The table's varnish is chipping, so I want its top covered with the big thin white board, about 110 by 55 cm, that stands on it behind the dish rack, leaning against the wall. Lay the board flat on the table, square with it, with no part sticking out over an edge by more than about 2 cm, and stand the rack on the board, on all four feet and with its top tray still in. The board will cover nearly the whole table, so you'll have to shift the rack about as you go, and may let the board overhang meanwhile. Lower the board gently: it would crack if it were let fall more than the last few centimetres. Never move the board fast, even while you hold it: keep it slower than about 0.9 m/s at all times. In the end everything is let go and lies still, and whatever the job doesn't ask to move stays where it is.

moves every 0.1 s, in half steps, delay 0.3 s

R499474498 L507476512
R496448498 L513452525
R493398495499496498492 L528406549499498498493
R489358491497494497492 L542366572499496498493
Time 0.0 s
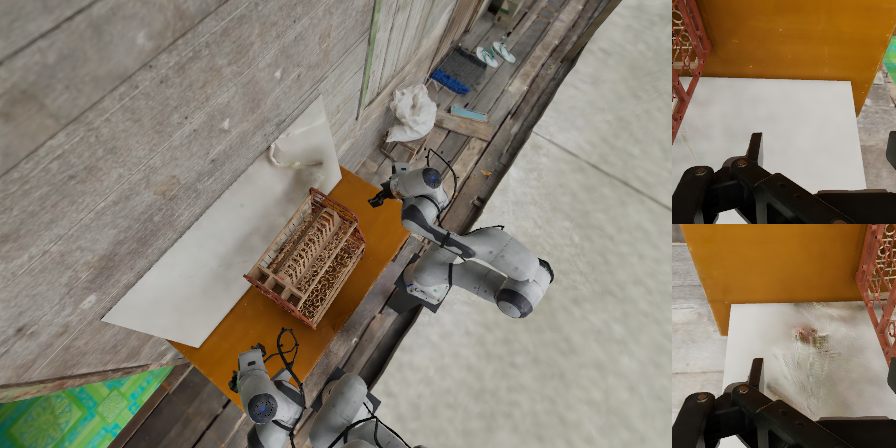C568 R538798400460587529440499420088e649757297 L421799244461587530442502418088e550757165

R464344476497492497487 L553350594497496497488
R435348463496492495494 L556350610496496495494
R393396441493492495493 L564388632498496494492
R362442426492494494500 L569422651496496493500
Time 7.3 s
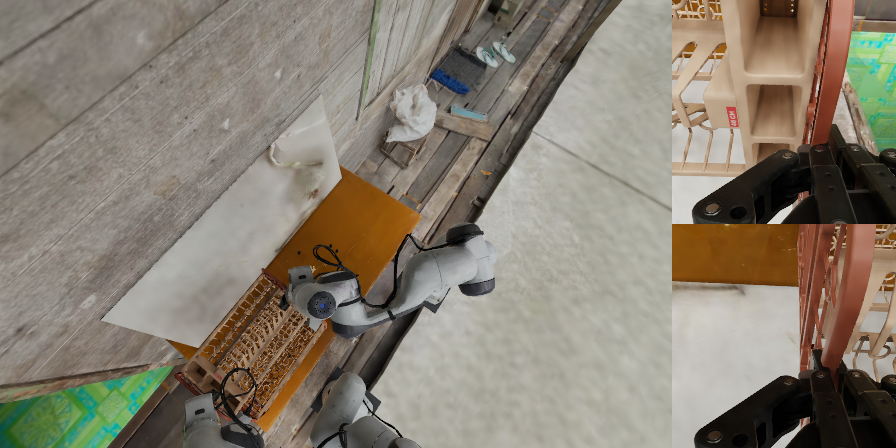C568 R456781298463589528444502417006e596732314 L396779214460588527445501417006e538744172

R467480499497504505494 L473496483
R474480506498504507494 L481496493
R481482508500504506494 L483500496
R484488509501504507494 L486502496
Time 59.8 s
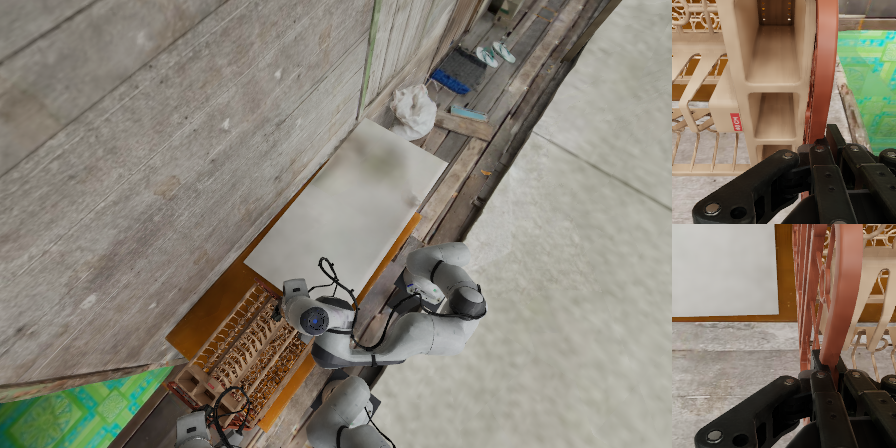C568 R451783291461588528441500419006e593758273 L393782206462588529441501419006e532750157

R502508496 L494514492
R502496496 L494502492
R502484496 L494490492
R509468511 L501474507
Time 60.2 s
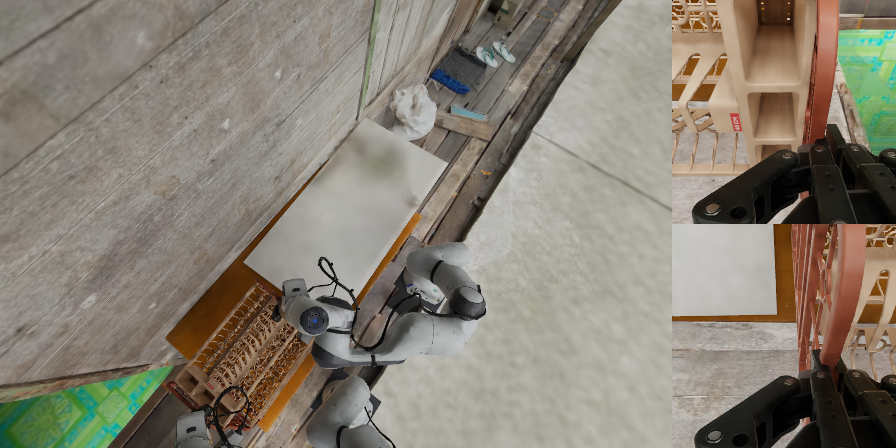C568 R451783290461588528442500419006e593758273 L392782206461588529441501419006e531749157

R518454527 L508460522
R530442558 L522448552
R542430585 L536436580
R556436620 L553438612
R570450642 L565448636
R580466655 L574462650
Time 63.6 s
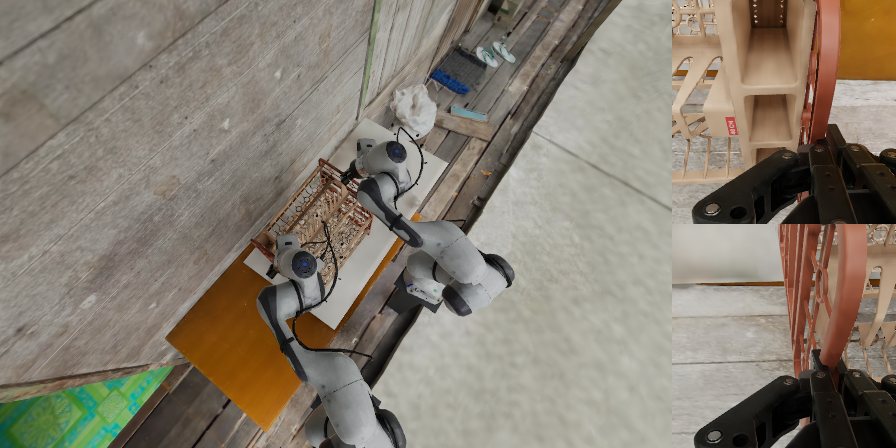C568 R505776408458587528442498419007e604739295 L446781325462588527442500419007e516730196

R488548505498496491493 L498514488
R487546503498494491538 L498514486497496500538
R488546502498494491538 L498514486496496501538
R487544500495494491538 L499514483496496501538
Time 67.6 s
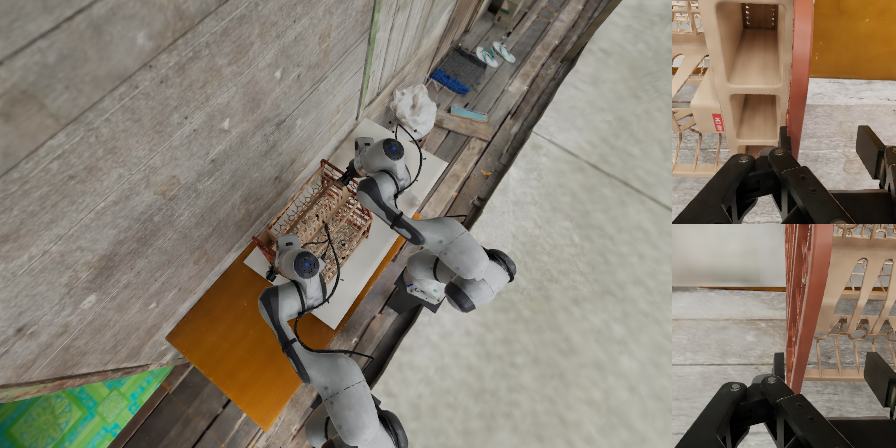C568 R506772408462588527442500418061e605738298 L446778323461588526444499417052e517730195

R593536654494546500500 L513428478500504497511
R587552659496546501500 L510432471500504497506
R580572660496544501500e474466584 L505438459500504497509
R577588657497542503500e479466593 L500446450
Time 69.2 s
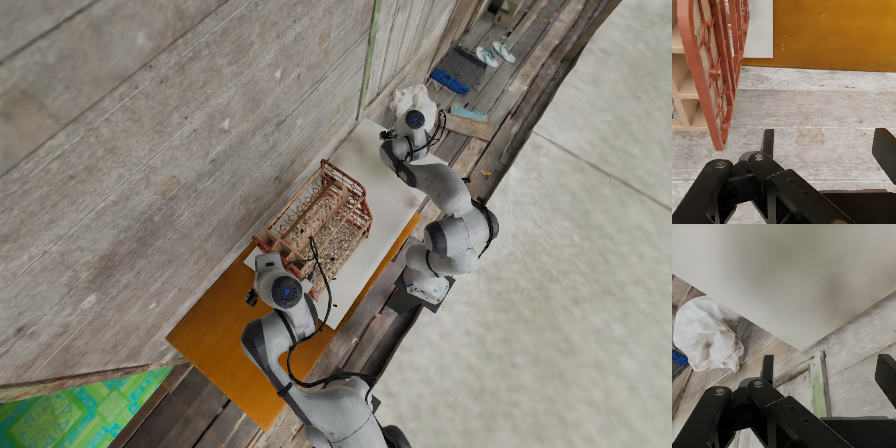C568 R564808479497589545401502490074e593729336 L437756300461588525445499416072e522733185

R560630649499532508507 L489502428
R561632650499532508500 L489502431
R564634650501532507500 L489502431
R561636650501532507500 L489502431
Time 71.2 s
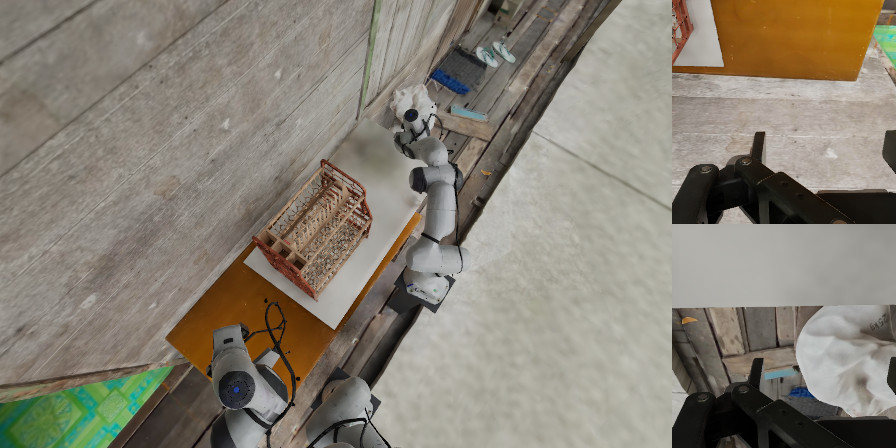C568 R614896547528590534420502560088e602795415 L418754255463589527444502417084e530742168

R482536510 L506504482
R481534508 L506504485
R482536507 L507502486
R481536505 L506502492
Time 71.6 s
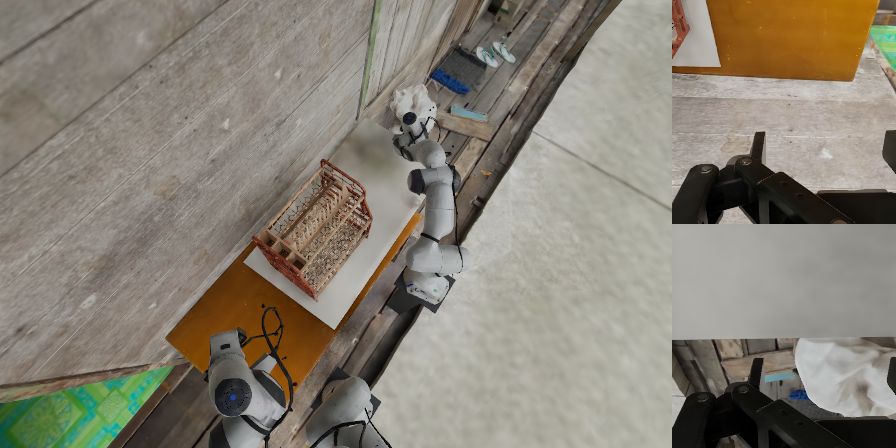C568 R613901548528590534420502560088e602799416 L417754252463589527444502417084e531742168

R484534506 L505500496
R488526505
R495512504 L498500504
L497500505
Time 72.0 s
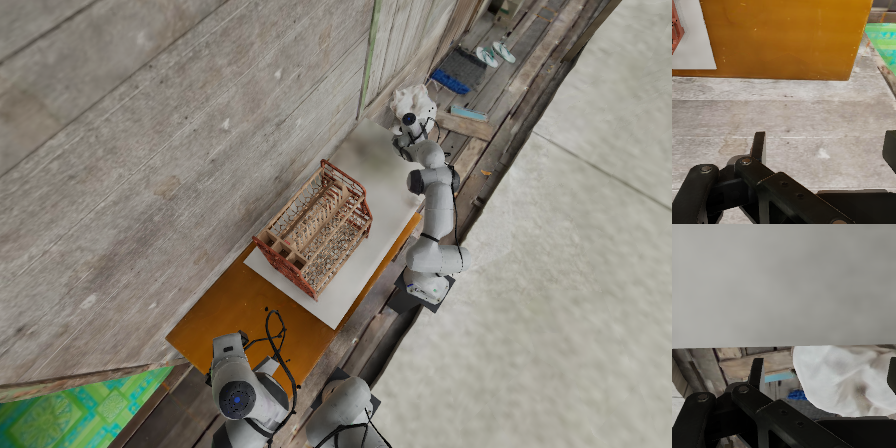C568 R612903548527590535420501560088e601801416 L418755250461588527443500418084e532744166

R504494502e493498501 L497498505
R503492500e493496501 L497498505
R500496497 L497498505
R499498496 L497498505
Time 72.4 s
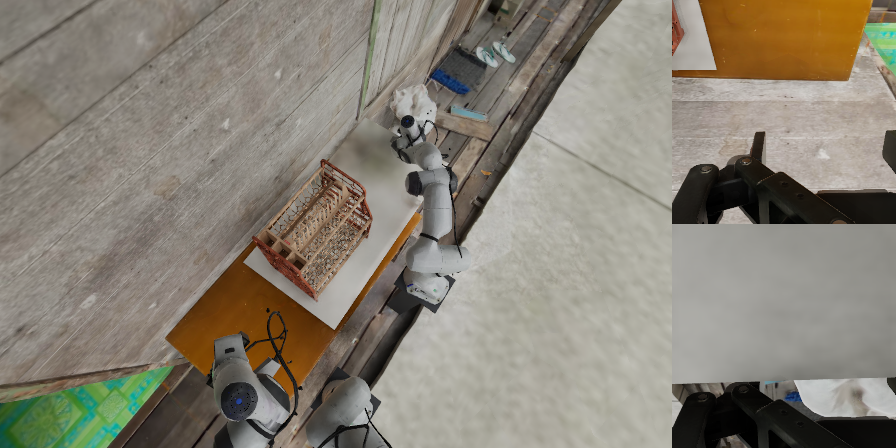C568 R611906549526590536420499560088e600804417 L419755250461588527443499418084e532744166

R500500494 L497498505
R503500495 L497498505
R503500495 L495498504
R500500494 L495500504
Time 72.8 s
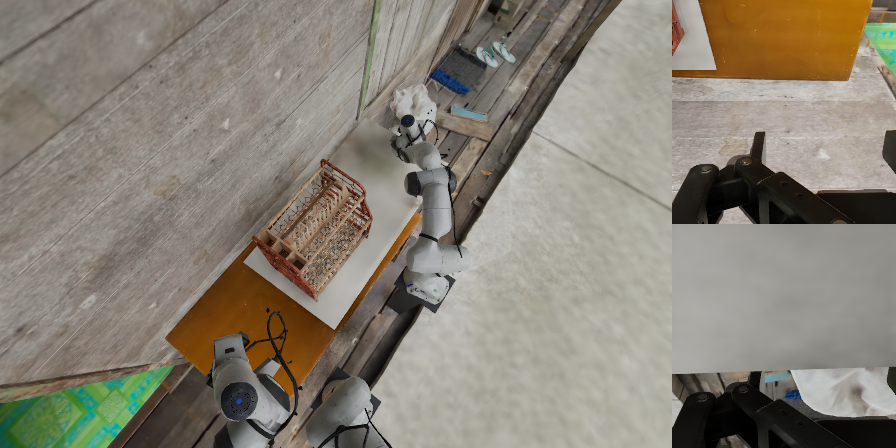C568 R611905549526590536420499560088e599804417 L418755250461588527443499418084e532744166

R500500494 L497500503
R500500494 L497500503
R499500496 L497500503
R499498496 L497500503
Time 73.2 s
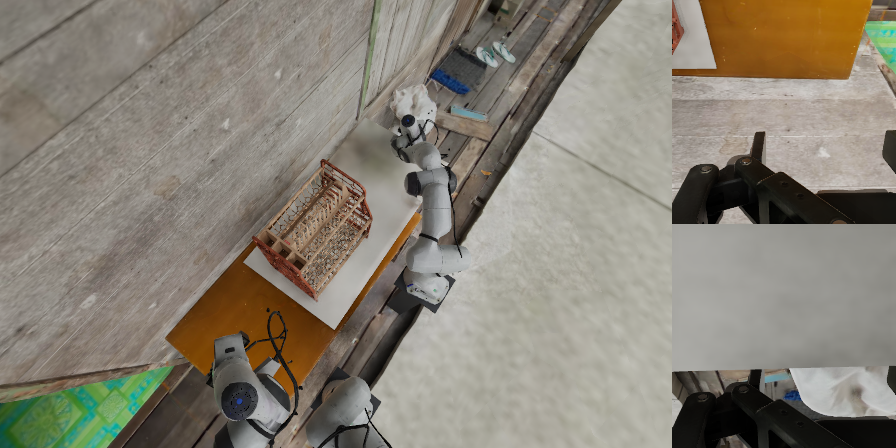C568 R611905549526590536419500559088e600804417 L418755250461588527443499418084e532744166

R500498497 L497500503
R500498497
R500496497
R499496498
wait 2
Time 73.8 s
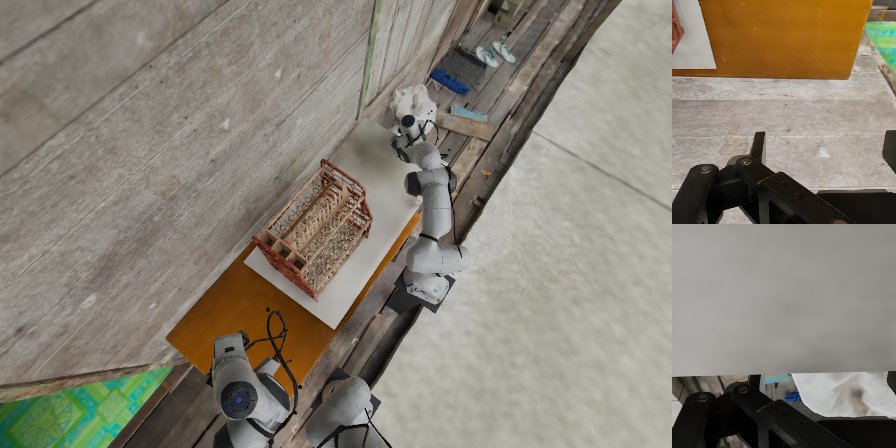C568 R611906549526590535419500559088e600804417 L418755251461588527443499418084e532744166

hold
hold
hold
hold
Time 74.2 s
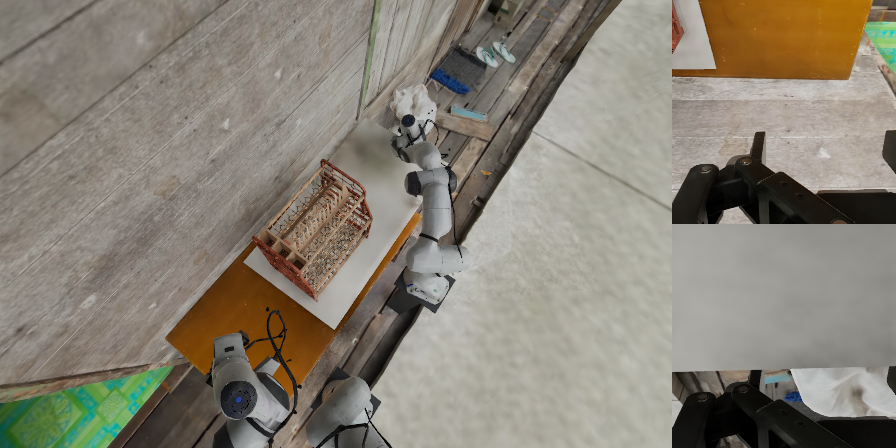C568 R611905549526590535419500559088e600803416 L418755251461588527443499418084e532744166

hold
hold
hold
hold
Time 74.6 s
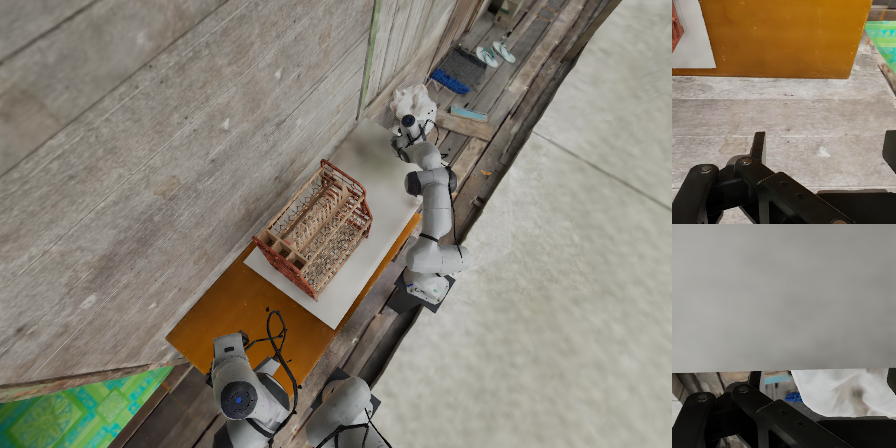C568 R611905549526590535419500559088e599803416 L418755251461588527443499418084e532744166

R494500492
R486500483498500501500
R480498473
R475496467
R471494456494504502500
R470492449491504505500
R466496437488506507500
R455502425483506511500
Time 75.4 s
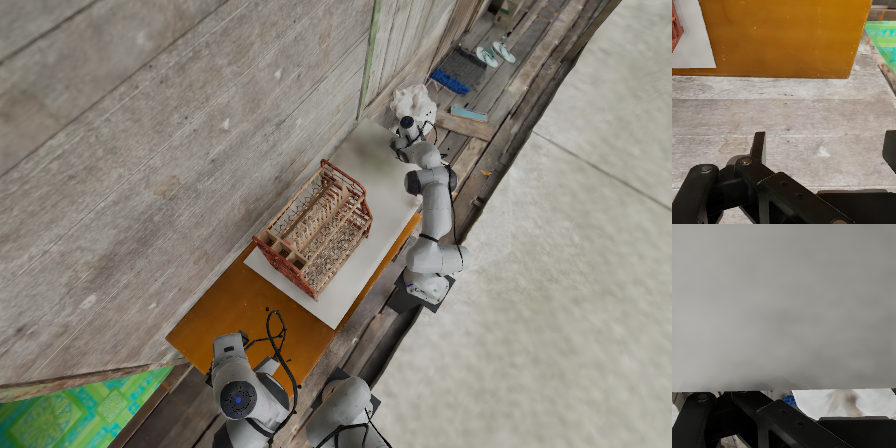C568 R607906546524590535418500557088e598800416 L418755251461588527443499418084e532744166

R447506419482506513500
R439510412479506515500
R436512408477506516500
R433514402476504518500
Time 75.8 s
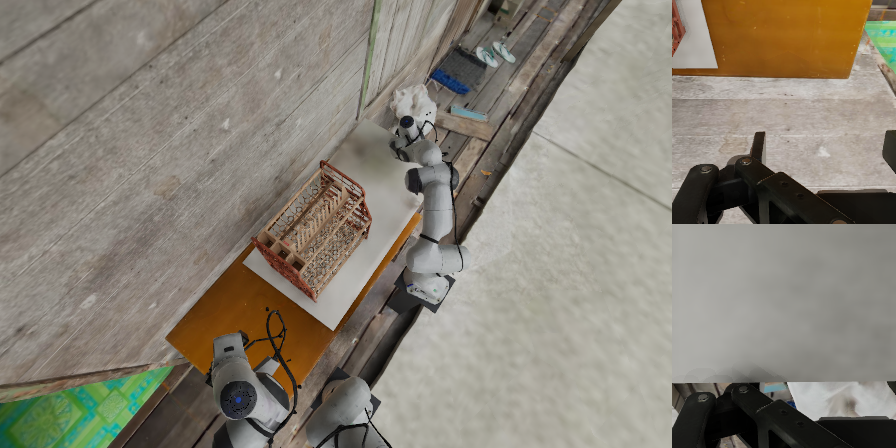C568 R605903542523592533418500557088e598793415 L418755251461588527443499418084e532744166

R432516400473504518500
R434518399473504518500
R434516399473502518500
R435516401473502518500
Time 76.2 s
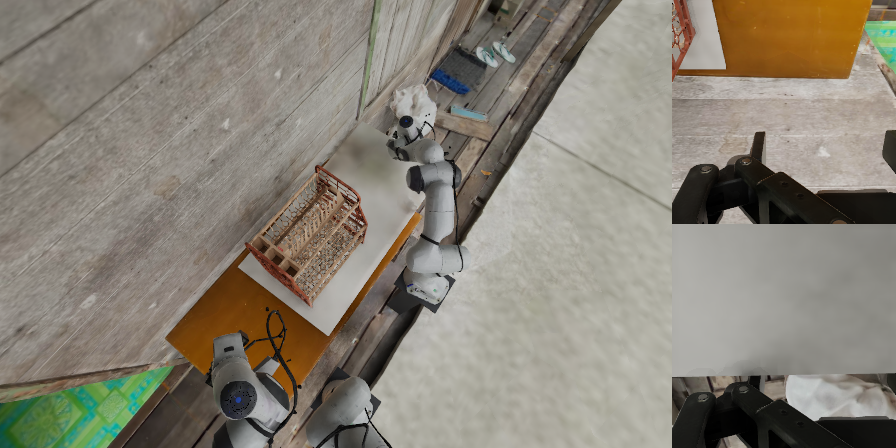C568 R600902534518595527419499558088e598786413 L418755251461588527443499418084e532744166

R435514401474502516500
R435512401476502515500
R433510402479502512500
R435508401481502511500e492454478
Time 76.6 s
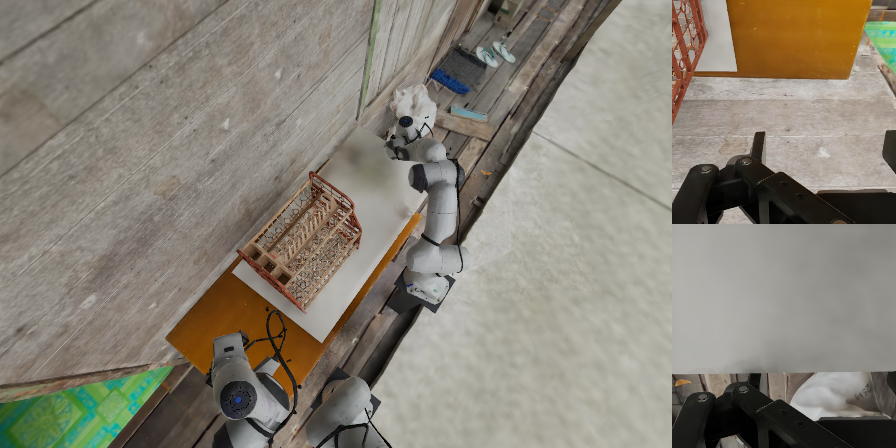C568 R594902525513597519419499558088e598780411 L418755251461588527443499418084e532744166

R435508401481502511500
R435506401482502510500
R435504403485502507500
R435502403487500506500
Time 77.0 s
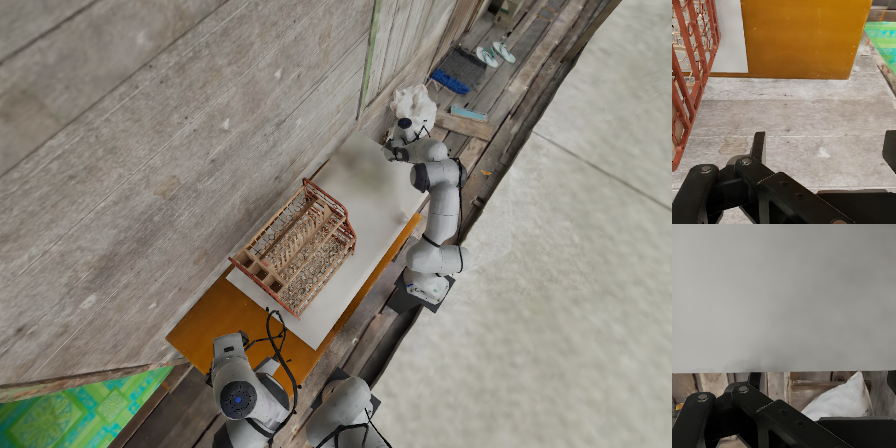C568 R587902516508599513419499559088e598775409 L418755251461588527443499418084e532744166

R434502406490500503500
R434500406493500504500
R433500408494502502500
R434498406
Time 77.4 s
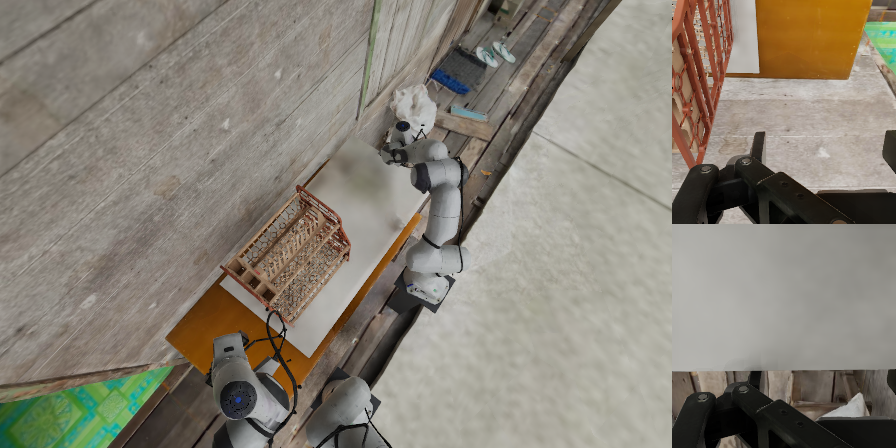C568 R582902507505600508419499559088e597770406 L418755251461588527443499418084e532744166

R434498406
R436498408
R437498409
R438498411e466462466
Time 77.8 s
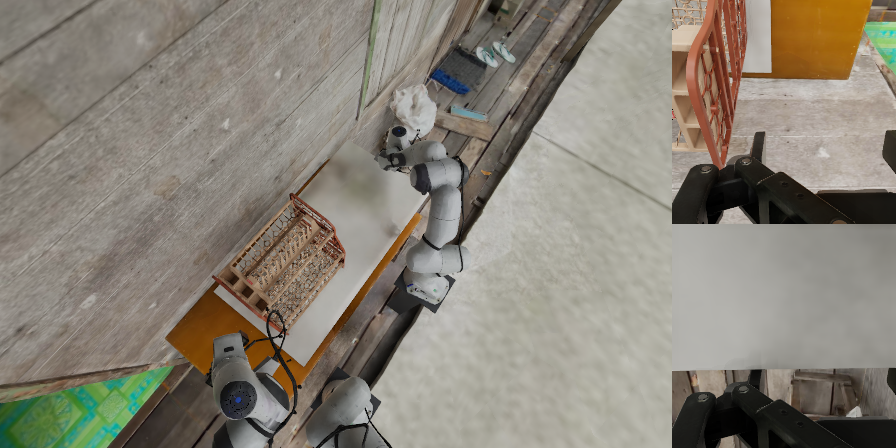C568 R575902498504600507419499559088e595765403 L418755251461588527443499418084e532744166

R440500410e466464466
R441500411
R440502410
R441502411
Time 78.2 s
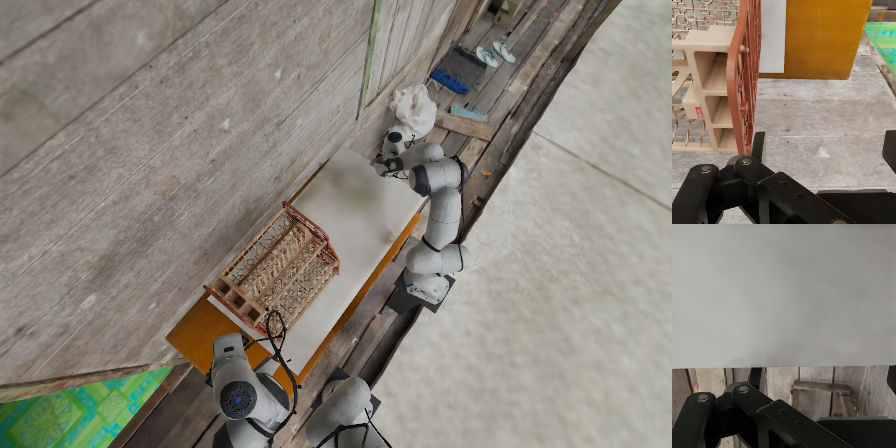C568 R569901489503600507419499559088e593760399 L418755251461588527443499418084e532744166

R441504411
R442504413
R446504420
R448502426
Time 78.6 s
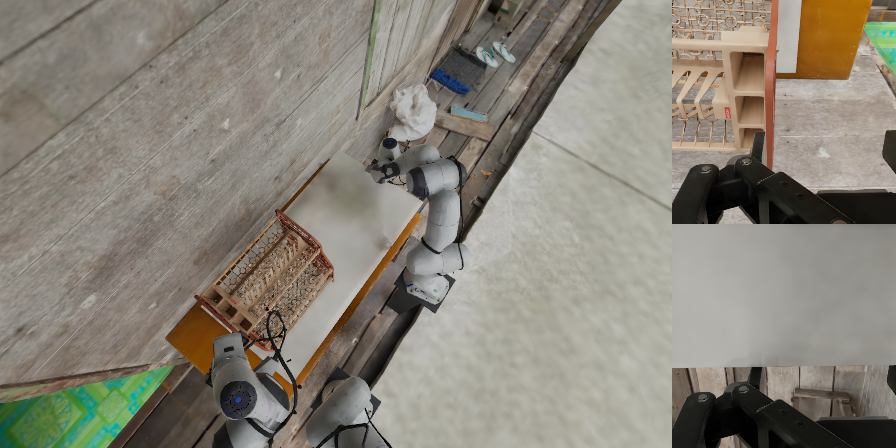C568 R563901480503600507419499559088e589757396 L418755251461588527443499418084e532744166

R454502436
R461502444
R464502451
R467502455
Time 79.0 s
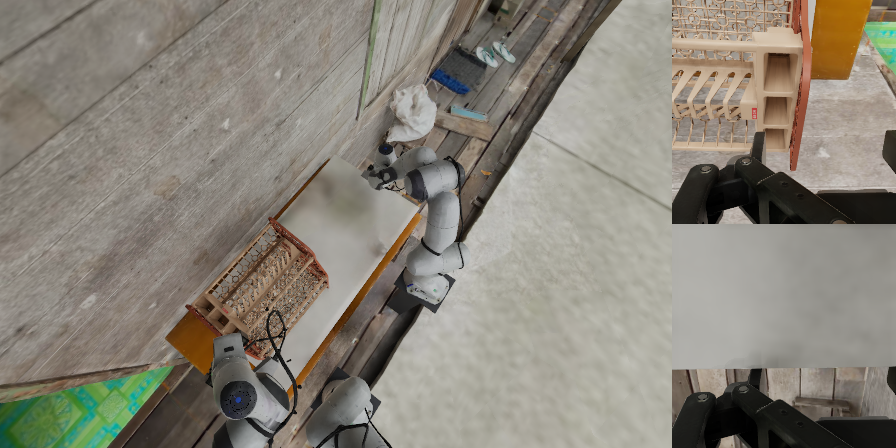C568 R558901471503600506419499559088e587754393 L418755251461588527443499418084e532744166

R471502462
R473502468
R476502471
R477502472
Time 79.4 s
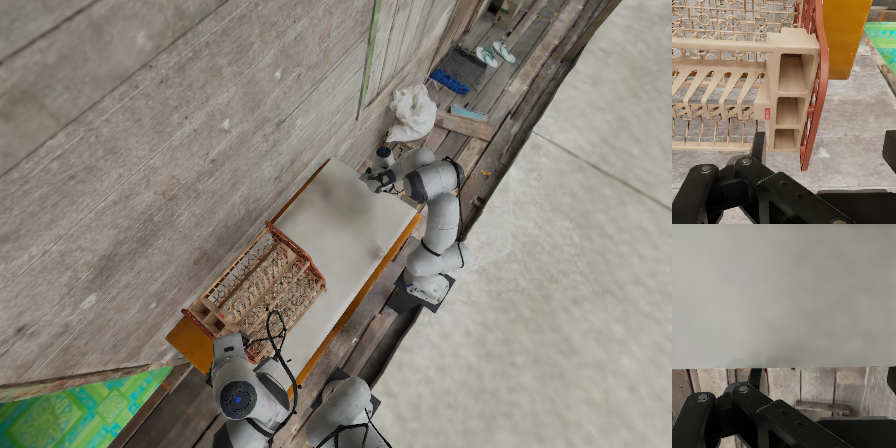C568 R555901468503600506419499559088e585753391 L418755251461588527443499418084e532744166

R479502476
R483502483
R487500488
R487500488
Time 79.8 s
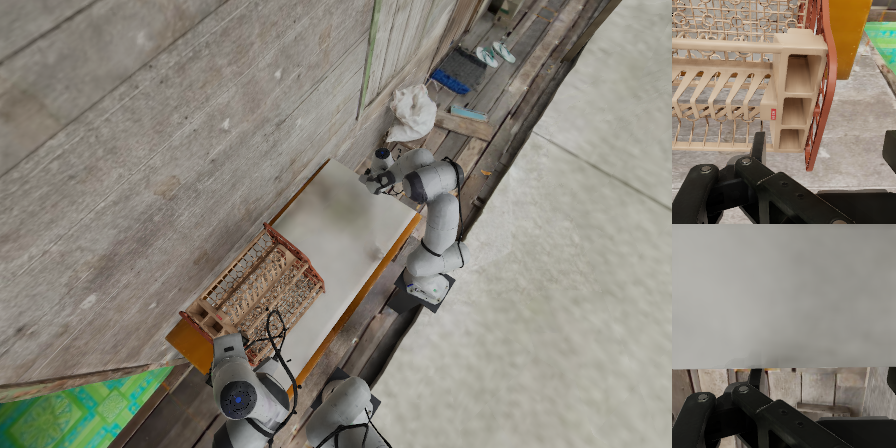C568 R554901466503600506419499559088e585752390 L418755251461588527443499418084e532744166

R487500488
R487500488
R487500488
R487500488
R487500488
R487500488
R487500488
R487500488
R496500498
R505500509
R518480527
R532458544
R536408549
R537360553
R532322551
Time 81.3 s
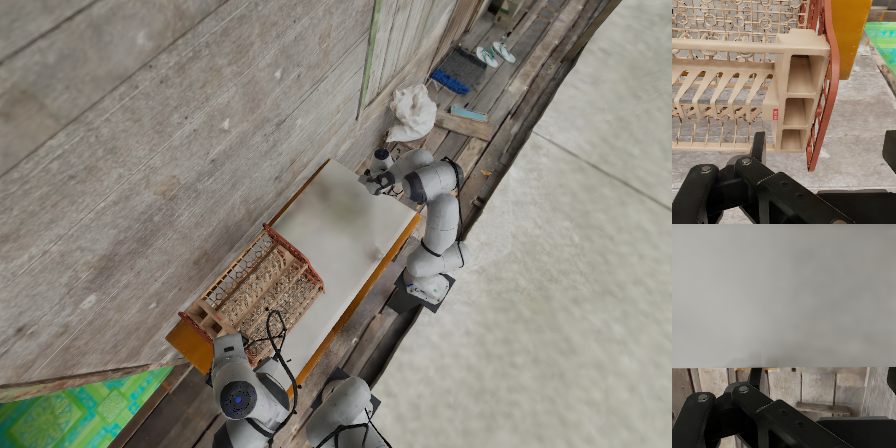C568 R554901465504600506419500559088e585751389 L418755251461588527443499418084e532744166

R530306545
R528328537
R524360532
R522414529
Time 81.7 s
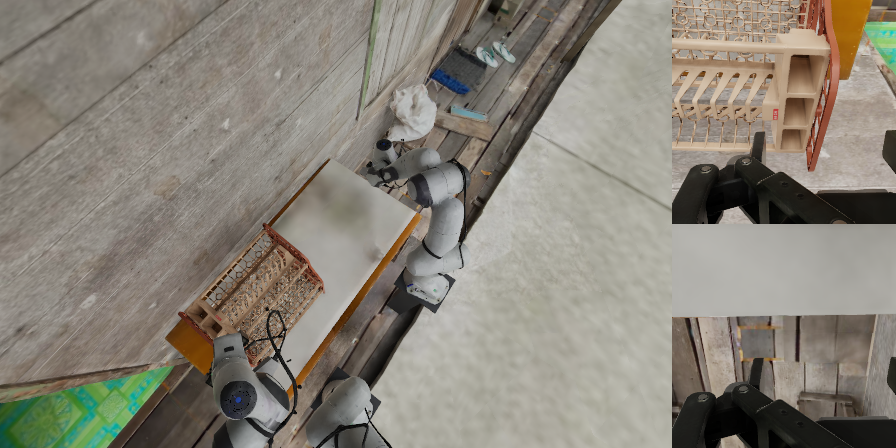C568 R556885469505600505420501560088e588746383 L418755251461588527443499418084e532744166

R519458529
R517484530498496504500
R517494530497496505500
R517494530497496505500
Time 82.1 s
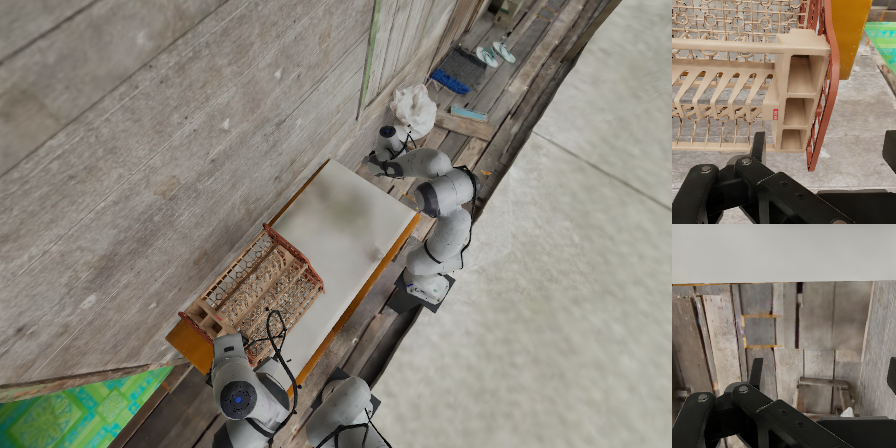C568 R558865470506600506420501561088e591738372 L418755251461588527443499418084e532744166

R516494531498498504500
R513494531
R505496525
R496500517
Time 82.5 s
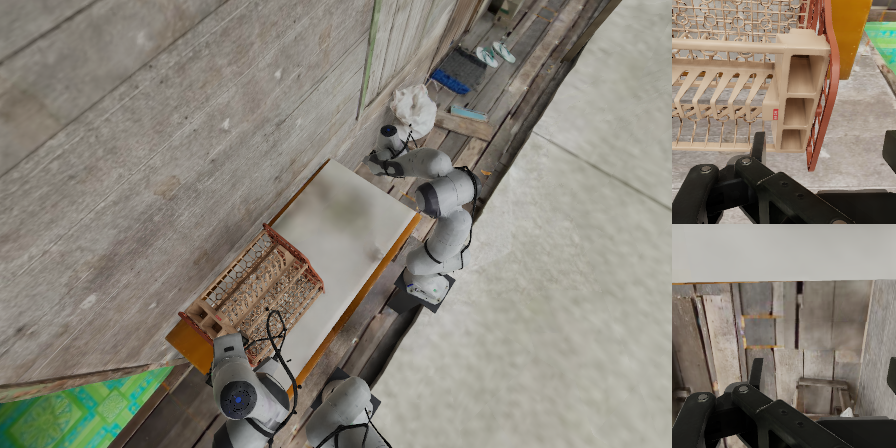C568 R558865470505600506420501560088e591738371 L418755251461588527443499418084e532744166

R492504509
R493504504
R497504500
hold
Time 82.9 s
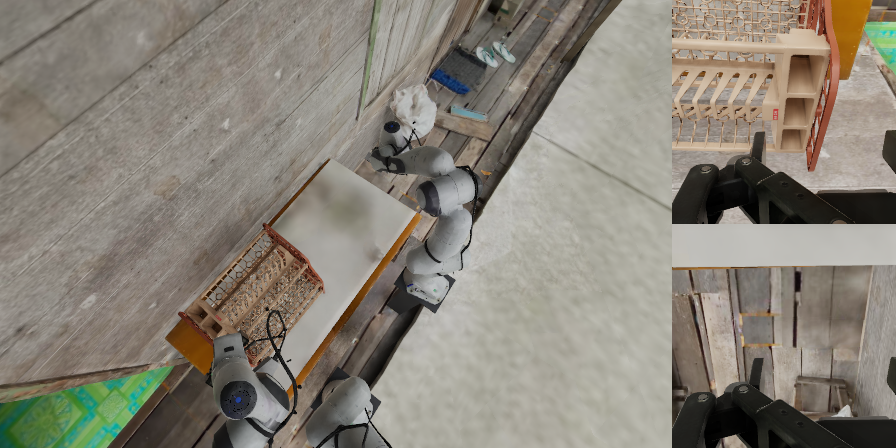C568 R560864473504600506420500560088e592738373 L418755251461588527443499418084e532744166

R503498497
R503496497
R503496497
R503496497
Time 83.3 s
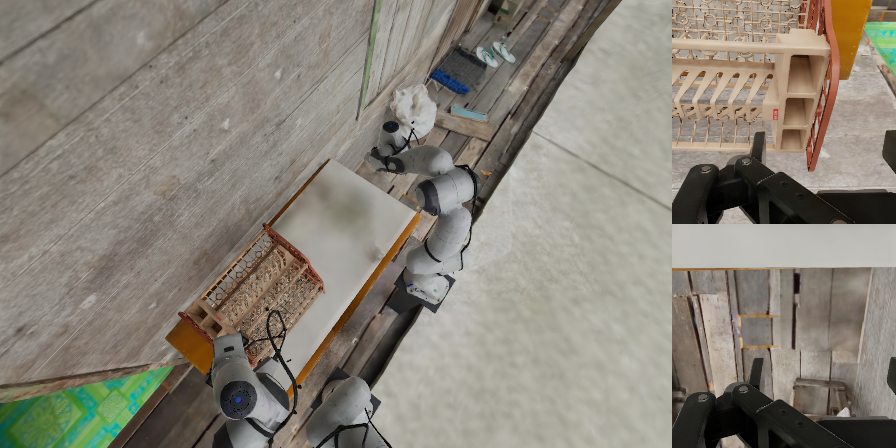C568 R559865474504600505420500560088e592739374 L418755251461588527443499418084e532744166

R503496497
R503496497
R503496497
R503496497
R503496497
R503496497
R503496497
R502496499
R500498497
hold
R502500496
R500500494
R500502497
R500500497
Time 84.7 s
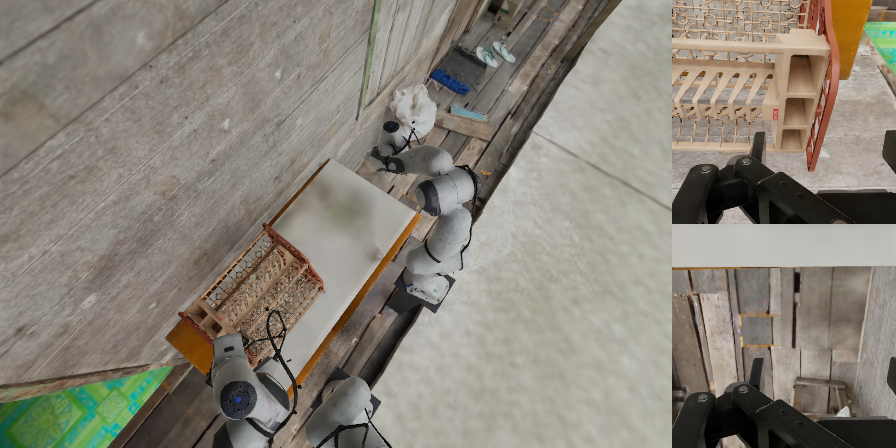C568 R560864474504600506420500560088e592739373 L418755251461588527443499418084e532744166

done
